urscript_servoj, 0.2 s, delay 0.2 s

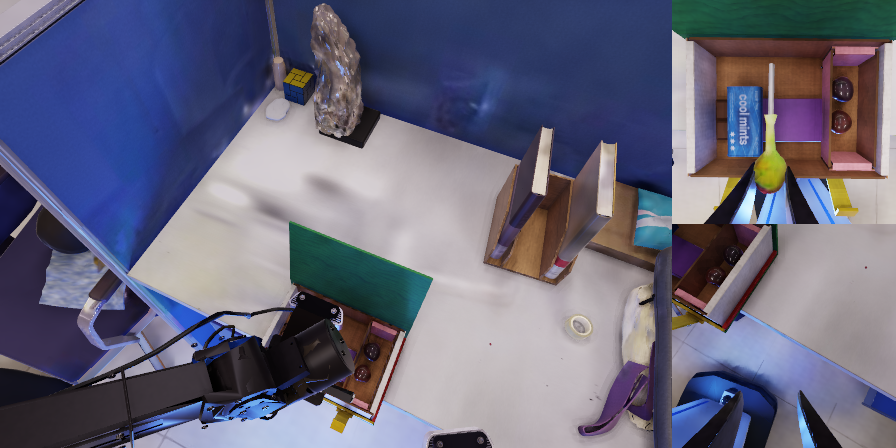R joints 27 44 34 -42 7 7, 210 -207 102, 55 19 -82, 33 -95 0, 40. L joints -49 107 86 -50 -19 -38, 302 3 101, 40 -8 -91, -18 -98 0, 23. Camera 166 -77 747, 50 13 -86, 24 -97 0
servoj([0.4731, 0.7699, 0.5857, -0.7359, 0.1202, 0.1286]) # right
rq_move(137) # right
servoj([-0.8596, 1.8629, 1.5096, -0.8682, -0.3380, -0.6679]) # left
rq_move(189) # left

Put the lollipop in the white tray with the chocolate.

rq_move(138) # right
servoj([-0.8780, 1.8867, 1.5459, -0.8874, -0.3612, -0.7053]) # left
rq_move(227) # left
